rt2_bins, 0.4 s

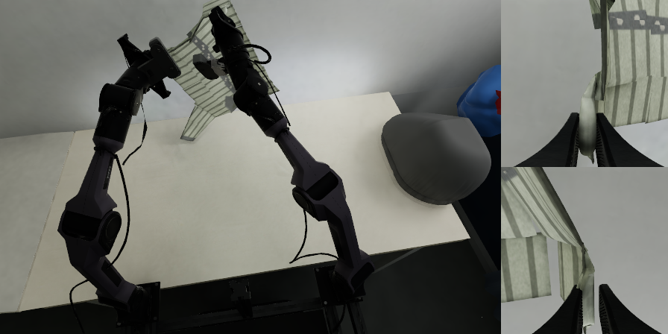R 535 -8 574, 93 28 26, -34 31 89, 12. L 520 163 487, 95 -17 -24, -29 -41 -87, 11. Camera -121 -36 968, 51 -3 -86, -8 -100 -2

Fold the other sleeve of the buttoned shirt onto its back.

0 108 101 85 118 190 121 255 95 99 87 131 166 130 255
